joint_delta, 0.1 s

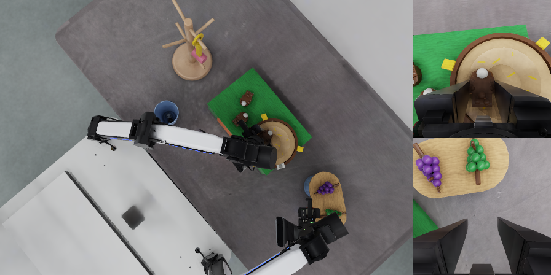R joints -12 88 84 -70 0 -150, 321 -371 182, 24 -6 -97, -65 -75 -12, 43. L joints -53 136 136 -63 -30 142, 404 -91 151, 60 -4 -80, -12 -99 -4, 34. Camera 176 -70 1286, 7 9 -99, 75 -66 0

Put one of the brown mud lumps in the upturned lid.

R500500500500500500499 L498487472544497501488
